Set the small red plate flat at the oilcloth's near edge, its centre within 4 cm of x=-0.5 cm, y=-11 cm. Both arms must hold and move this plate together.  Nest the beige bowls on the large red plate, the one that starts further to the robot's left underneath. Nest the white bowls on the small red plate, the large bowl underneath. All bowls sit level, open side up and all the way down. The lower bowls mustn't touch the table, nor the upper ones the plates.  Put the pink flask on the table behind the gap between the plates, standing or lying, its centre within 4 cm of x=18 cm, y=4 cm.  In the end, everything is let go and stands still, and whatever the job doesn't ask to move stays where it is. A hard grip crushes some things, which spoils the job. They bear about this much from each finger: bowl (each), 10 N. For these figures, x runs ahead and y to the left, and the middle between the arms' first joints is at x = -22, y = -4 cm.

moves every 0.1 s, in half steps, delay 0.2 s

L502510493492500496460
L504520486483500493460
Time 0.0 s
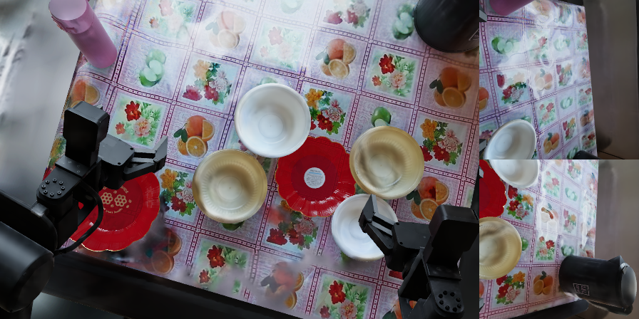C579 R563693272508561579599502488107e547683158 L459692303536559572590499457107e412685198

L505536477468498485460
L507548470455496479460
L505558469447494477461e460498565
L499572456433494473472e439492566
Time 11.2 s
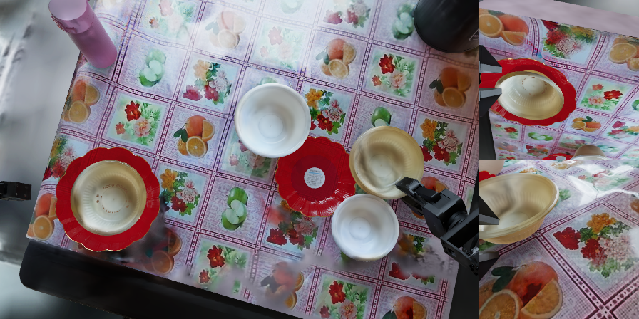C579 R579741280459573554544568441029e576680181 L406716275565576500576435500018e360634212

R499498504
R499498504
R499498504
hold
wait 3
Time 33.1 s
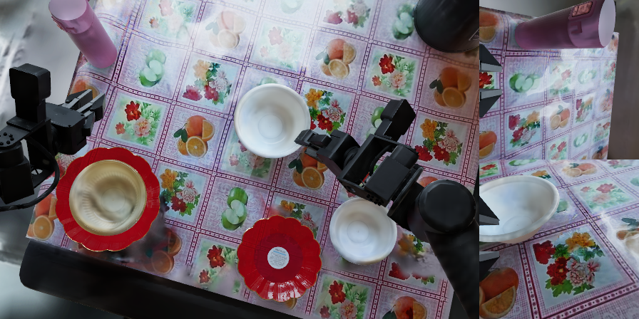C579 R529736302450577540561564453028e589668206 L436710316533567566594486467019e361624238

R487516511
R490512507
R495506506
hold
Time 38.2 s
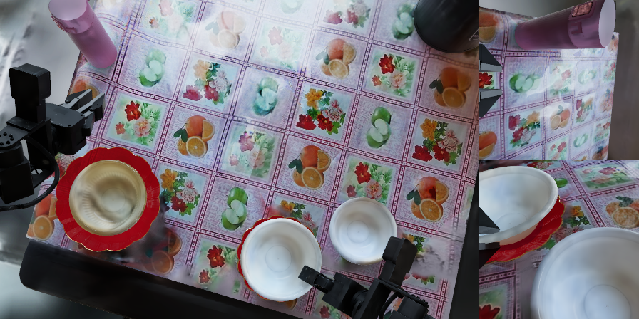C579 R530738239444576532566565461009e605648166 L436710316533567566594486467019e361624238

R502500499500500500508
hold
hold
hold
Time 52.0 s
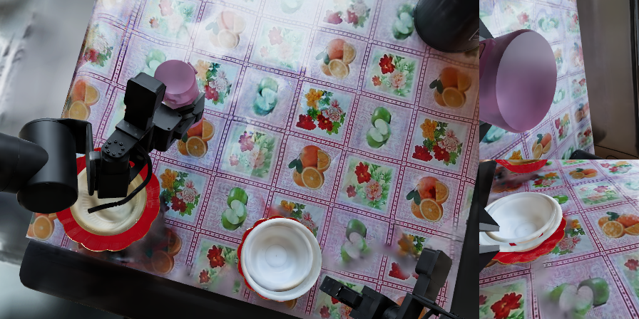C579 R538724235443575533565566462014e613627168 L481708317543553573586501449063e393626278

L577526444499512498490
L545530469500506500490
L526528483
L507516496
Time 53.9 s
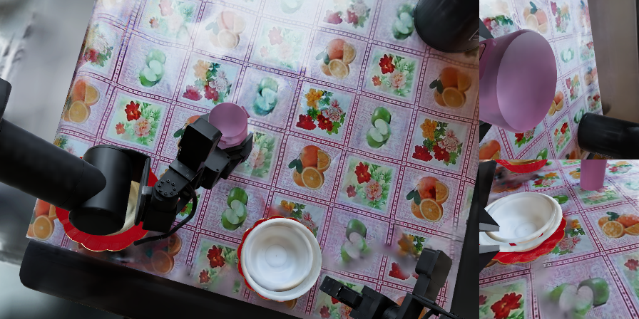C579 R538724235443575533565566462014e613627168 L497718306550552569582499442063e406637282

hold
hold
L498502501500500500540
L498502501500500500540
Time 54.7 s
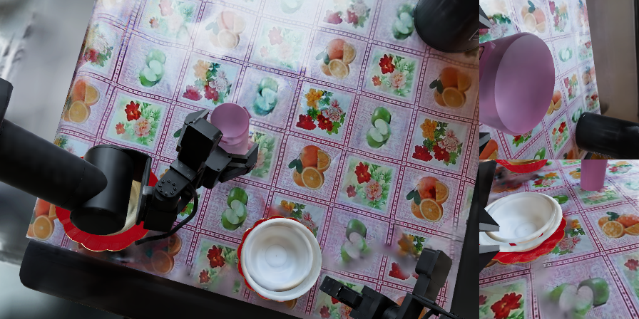C579 R538724235443575533565566462014e613627168 L497717306550552569581499442105e406637282

hold
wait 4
L493492490
L486482481
L473462462
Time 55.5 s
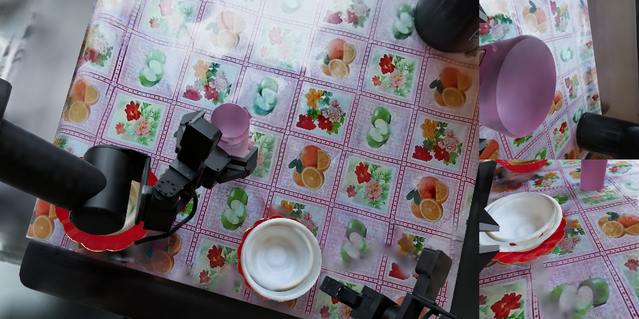C579 R538724235443575533565566462014e613627168 L496717305550553569582498442106e405636281

L465446448
L464446446
L466450454
L477464467
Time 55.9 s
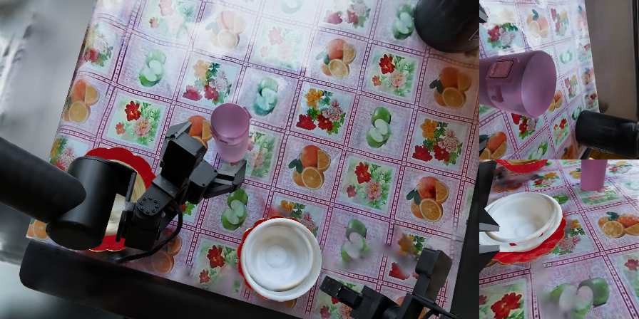C579 R538724235443575533565566462014e613627168 L490708296550553569581498442106e399633280

L484476478
L493488490
L497496497
hold
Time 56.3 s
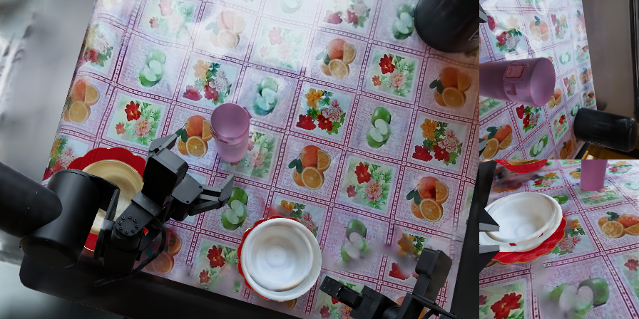C579 R538724235443575533565566462014e613627168 L486703291550553569581498442106e393630278

hold
hold
hold
hold
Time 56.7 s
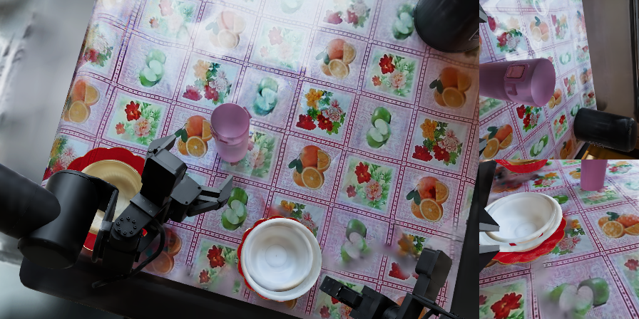C579 R538724235443575533565566462014e613627168 L486703291550553569581498442106e393629277

hold
hold
hold
hold
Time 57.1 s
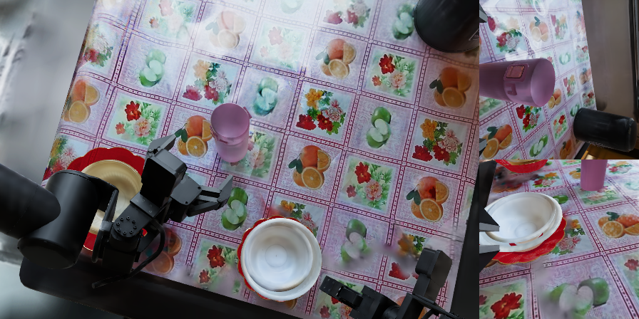C579 R538724235443575533565566462014e613627168 L486703291550553569581498442106e393629277

hold
hold
hold
hold
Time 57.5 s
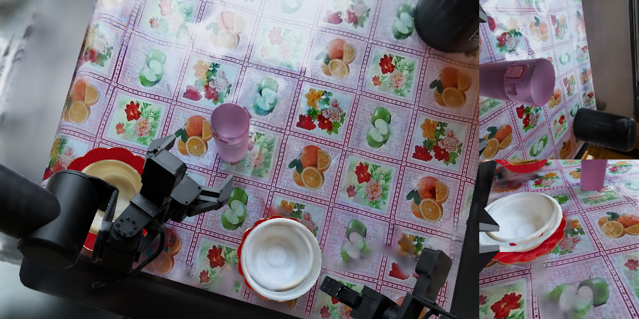C579 R538724235443575533565566462014e613627168 L486703291550553569581498442106e393629277

done
